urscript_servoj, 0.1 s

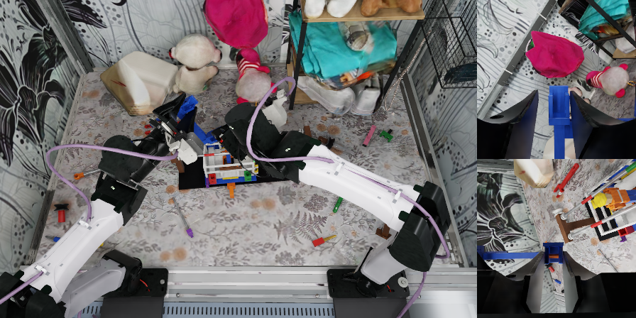R joints 54 90 82 -27 21 85, 297 59 268, 74 40 -54, -29 -54 -79, 20. L joints -25 56 38 30 19 50, 320 124 353, 72 -67 18, -28 -51 -81, 36. Camera -157 -10 963, 49 3 -87, 1 -100 -3
servoj([0.9380, 1.5747, 1.4290, -0.4729, 0.3697, 1.4902]) # right
rq_move(198) # right
servoj([-0.4332, 0.9767, 0.6573, 0.5200, 0.3238, 0.8760]) # left
rq_move(153) # left

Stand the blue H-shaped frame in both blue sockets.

servoj([0.9390, 1.5621, 1.4272, -0.4677, 0.3693, 1.4960]) # right
rq_move(255) # right
servoj([-0.4349, 0.9602, 0.6516, 0.4996, 0.3220, 0.8783]) # left
rq_move(150) # left
